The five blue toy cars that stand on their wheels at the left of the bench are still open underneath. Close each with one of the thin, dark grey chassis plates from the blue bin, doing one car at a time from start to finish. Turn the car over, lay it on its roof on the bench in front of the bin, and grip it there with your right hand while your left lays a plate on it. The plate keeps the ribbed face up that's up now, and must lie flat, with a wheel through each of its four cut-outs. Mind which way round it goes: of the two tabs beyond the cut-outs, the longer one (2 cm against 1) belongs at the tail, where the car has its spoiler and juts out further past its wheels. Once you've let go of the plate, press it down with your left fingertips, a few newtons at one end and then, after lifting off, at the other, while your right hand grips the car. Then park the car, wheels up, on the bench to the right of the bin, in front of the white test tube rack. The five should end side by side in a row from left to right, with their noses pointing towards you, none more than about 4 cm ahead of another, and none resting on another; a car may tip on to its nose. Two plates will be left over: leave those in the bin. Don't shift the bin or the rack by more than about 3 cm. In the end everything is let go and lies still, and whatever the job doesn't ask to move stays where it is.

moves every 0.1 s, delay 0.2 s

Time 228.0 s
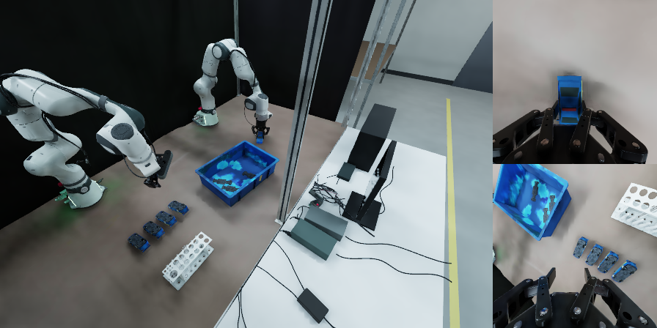C542 R400685431503595530486530406066e288586449 L528752614500600500599500486050e464598653

R519490548502488483512 L465405480487537506490
R511497533501492488512 L468423489489530504490
R512500533501492489512 L461423487487535503490
R514500536502491487500 L453424484484542502490
R518499543502490485500 L447419476480551502490
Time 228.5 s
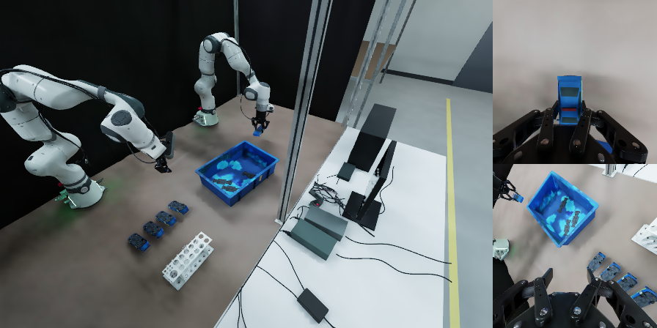C542 R408677451519592535507534406077e282585453 L524729604494599491588501453050e449589659

R519499548502489484500 L445419472476554499490
R520499550502489484500 L444422470474555497490
R520499550502488483500 L445437467471555494490
R521499548502489483500 L445451464469554492490
R522501548502489484500 L446469464467553490490
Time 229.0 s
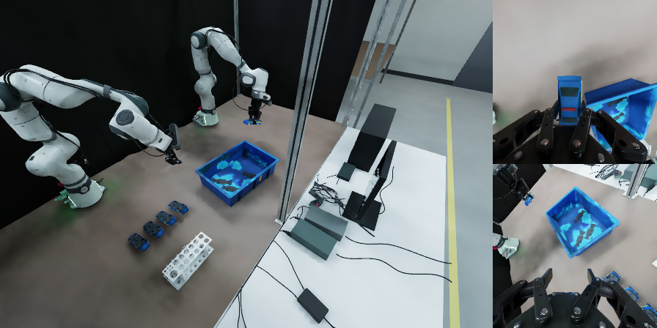C542 R415677466530586541524535409078e282585455 L511705595482595476549487414050e431584663

R524502548501489484500 L446482465466552489490
R526504548501489484500 L445489465464550486490
R528505549501489484500 L446490465463548485490
R529505549502488484500 L446489465461546482490
R531503549502488484500 L448488465459544480490
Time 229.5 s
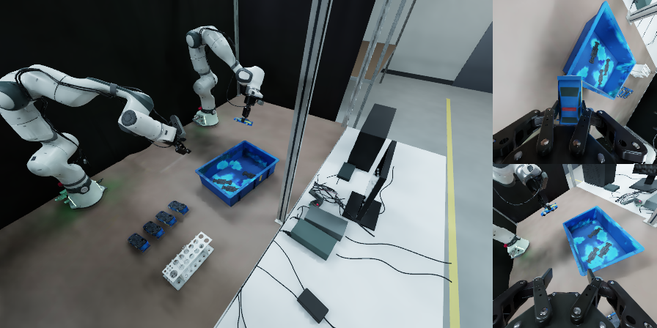C542 R422676487542575551546531416078e284585457 L493695579468584455476447418050e424583666

R534502549502489484500 L449487464458542478490
R535501550502489484500 L450487464457540477490
R535502551502489483500 L451488464455538475490
R535502552502489483500 L452489463454536474490
R535502552502489483500 L454491462453533472490
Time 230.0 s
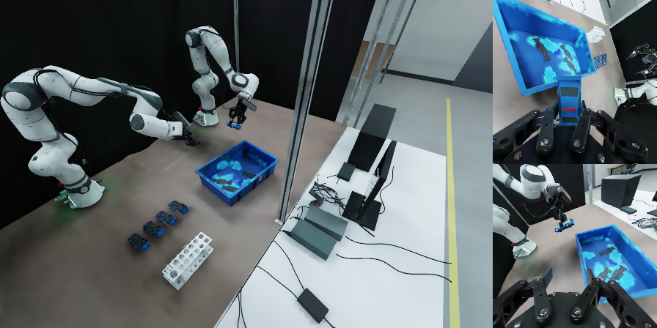C542 R430676505548564560563522426078e292587460 L475695565458567440428434477050e424583666

R536502552502489484500 L455491461452531471490
R535502551502490484500 L459492463455526472490
R535502550502490484500 L463492465458522474490
R531503544502491486500 L471491471465516479490
R528503538502493488500 L477491476471511483490
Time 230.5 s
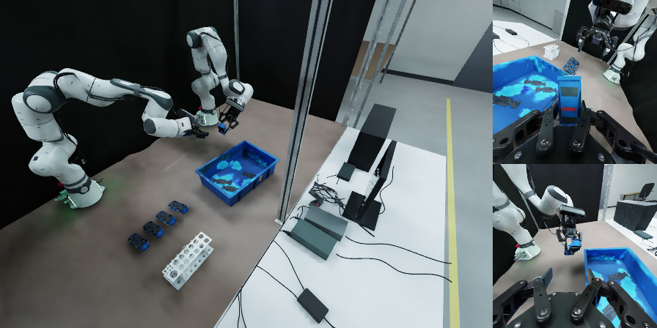C542 R438675524551551570577510437078e302591463 L459694552449547428414469540050e427584663

R523502528502495492500 L487489483480506489490
R518501520502496494500 L493488488486502493490
R513500513501497496500 L497487490490500496490
R510499509501498498500 L498486491491499498490
R507499507 L498486491492499499490
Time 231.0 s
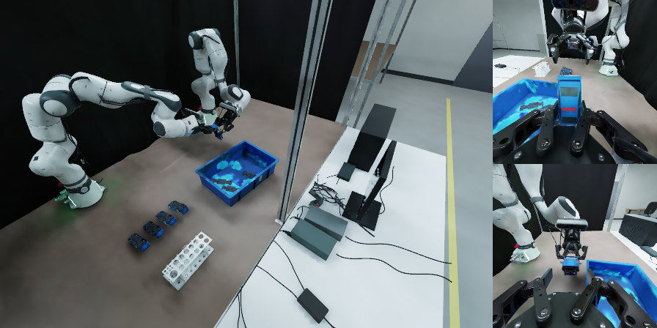C542 R444676535551544574582501443078e310596465 L452695547446539425418495557050e431585659

R506500507 L498487492493499499490
R505501507 L499490494494499499490
R505502507 L500493497496499499490
R505502506 L501495499
R504503504 L501497501
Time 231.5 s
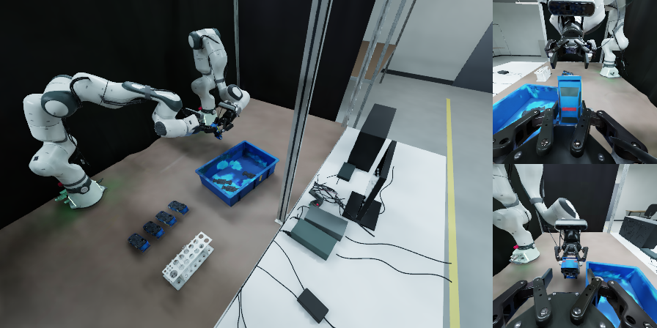C542 R445676535551543574582501443078e311596465 L452693545446535423418499557050e431585659

R503502502 L502498502
L501498503
L500498502
R499499499 L499499502
R498499499 L498499502
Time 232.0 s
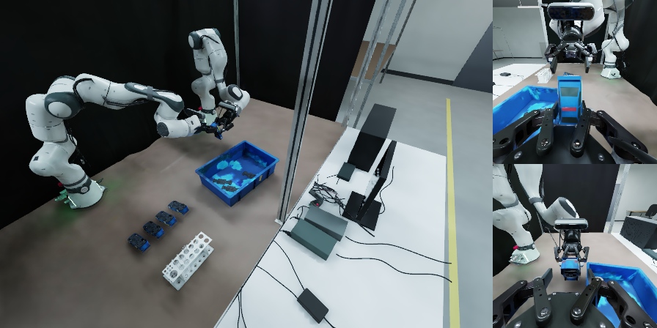C542 R447676537551542575583501444078e313597465 L452692544447534422417500556050e431585659

R498499499 L499499502
R498499499 L499499502
R498499499 L499499502
R498499499 L499499502
R498499499 L499500502
R498499499 L499500502
R498499499
R498499499
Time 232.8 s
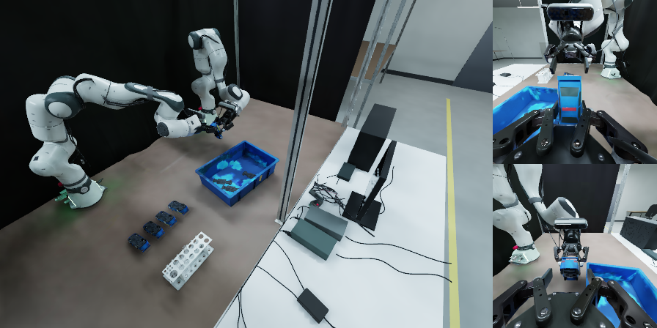C542 R447676537551542575583501444078e313598465 L452691545447534422417500556050e430584659

R498499499
R498499499
R498499499
R498500499
R498501499
R498501499
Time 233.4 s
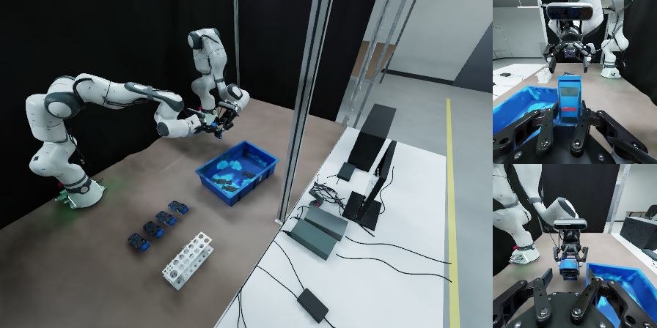C542 R447676537551542575583501444078e313597465 L452691545447534422417500556050e430584659

R498502499
R498501499
hold
hold
hold
hold
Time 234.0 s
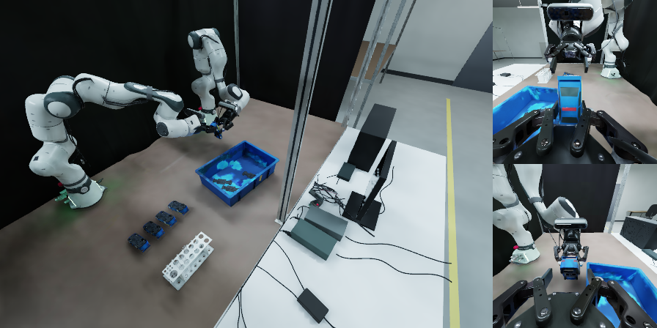C542 R446676537551543575583501444078e313597465 L452691545447534422417500556050e430584659

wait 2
R501502503
R501504506
R505509514500500499500
R509513521
R515517526
R522520528
R525518525501503499500
R525515520501503499500
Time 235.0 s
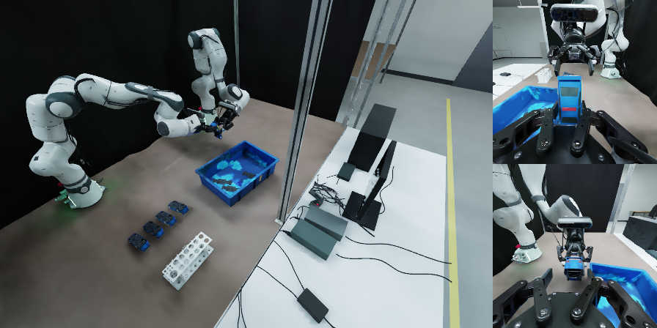C542 R445678541549543576584500446078e314598466 L452691545447534422417500556050e430584659

R522511514501503499500
R518506509501503499500
R515504506501503498500
R513503505501503499500
R512503505501503499460
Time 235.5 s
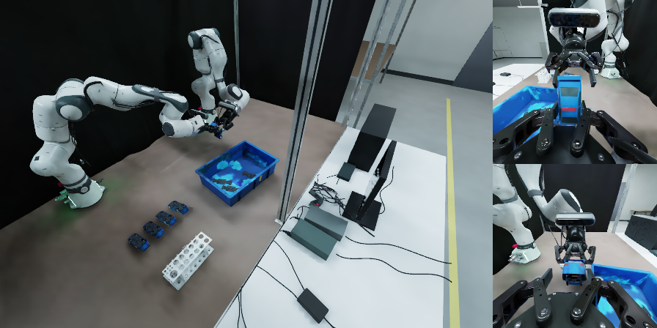C542 R448682545549543576584500446078e318602468 L452691545447534422417500556050e430584659

R512503505501503499460
R511504506501503499460
R508504505501502499460
R503503506501500500460
R501502506501500500460 L498499499
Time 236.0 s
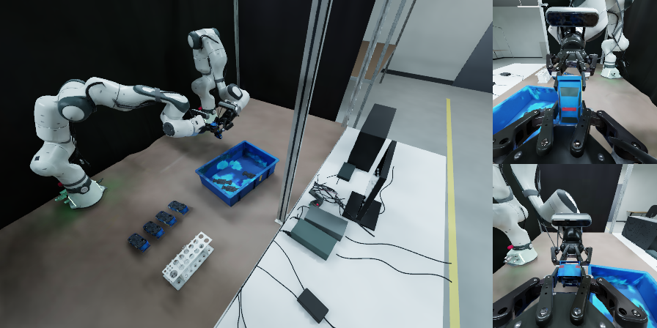C542 R451682545551542575583499444050e320603469 L452692545447534422417500556050e430584659

R500501506501500501460 L497498498
R500501506 L497498498
R500501505 L497498498
R500501505 L497498498
R500501505 L497498498
R500501505 L497498498
R499501505 L497498498
R499501505 L497498498499501501520
R499501505 L497498498499501501520
R499501505 L497498498499501501520
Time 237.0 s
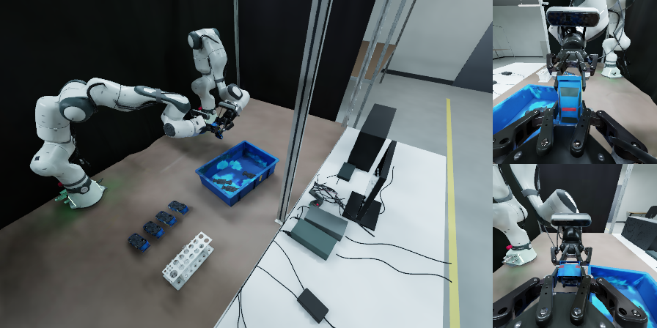C542 R452682545551542575583499444050e320603469 L453692545448535422417500555050e430584659

R500501505 L497498499500501501516
L499502500
R502496496 L499504502
R501495494 L500504502
R500496494 L500504502
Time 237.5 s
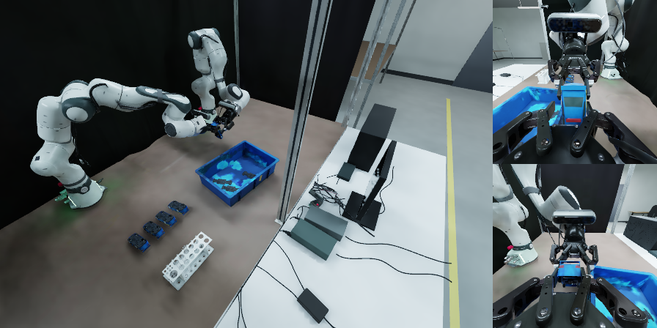C542 R451683548551542575583500444050e321604470 L452691544447533422417500556069e430584659

R499497495 L500504502
R498498496 L500504502
R497498497 L500504502
R496498499 L500504502
R496498500 L503501506
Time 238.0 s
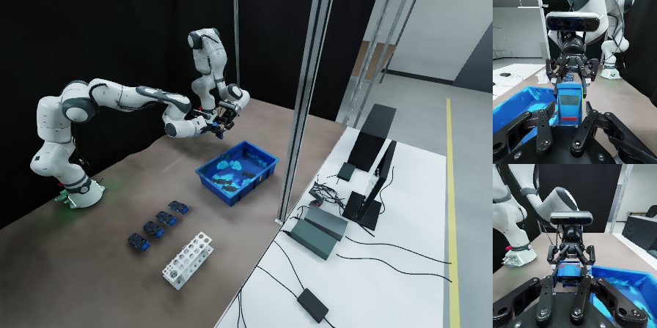C542 R453683547551542575582500443050e321604470 L452691544447533422417500556069e430584659

R496498500 L507499510
R496499500 L515493519
R496501500 L522488527501501499500
R496502500 L528485522504507496500
R497501500501500501490 L532482513507512493500
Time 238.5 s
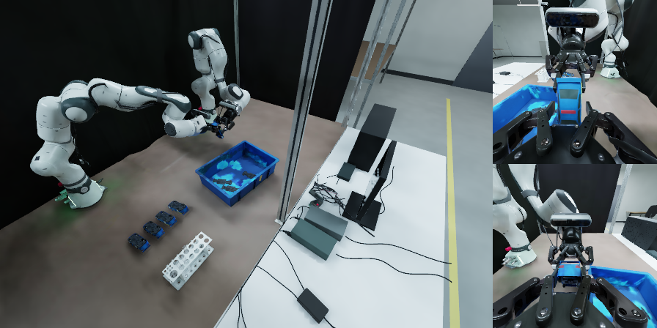C542 R452682547552542575582500443050e321604469 L454692547447535423418499557069e430584659

R498501500505504507490 L538484491512521487500
R499500500509507513490 L542489472515528483500
R497499500515514523490 L550506454517536478492
R495499499520519531490 L557523441518541475492
R491500498523526540490 L561546433516544472492
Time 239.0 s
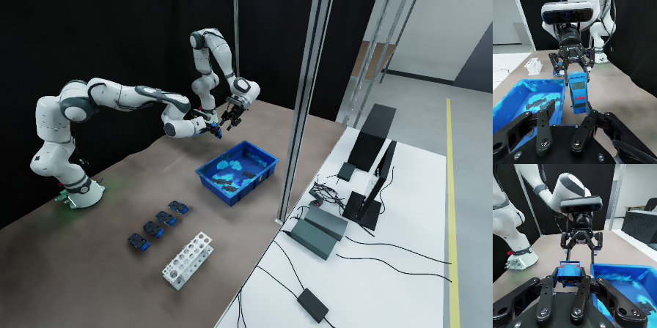C542 R451683547551542575579511440050e320603469 L465688550439555443433501574069e434586657

R487500497525530546490 L563562429514546471500
R483500497525532547490 L564574429510546469500
R485501498518525536490 L546556448506532480500
R484501498517525535490 L547555451503532479500
R488502498511519525490 L536533473502522486500
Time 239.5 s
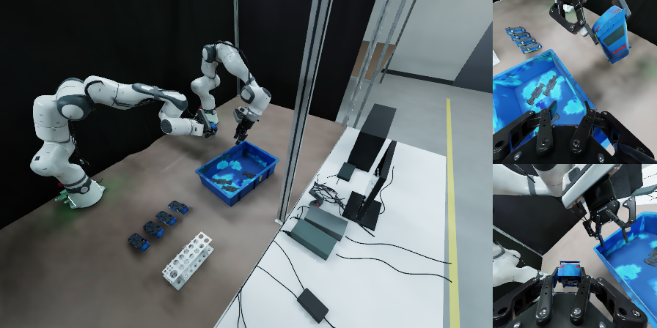C542 R448682545553546572536564432050e318601469 L484705530453588491483501599062e456602634

R487502498514522529490 L545537470499528480500
R490502498510518522490 L534524480498521486500
R488502498513521526490 L542537471496528480500
R490501499510518521490 L532529478497521486500
R487505498514525528490 L534543475496523484500
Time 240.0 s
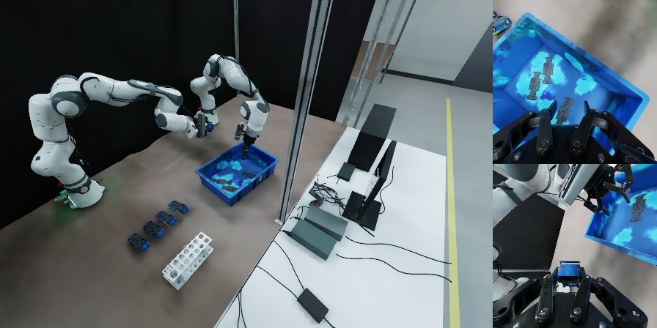C542 R443683544553552567489582445050e313598470 L496721518474597504514500599062e461619618

R486508498516529530490 L536555472495524483500
R487509498514526527490 L530545479496519487500
R485519497517530530490 L524547485497515491500
R484529496521536534490 L521547489497512493500
R483546494524542538490 L519541493498509495500
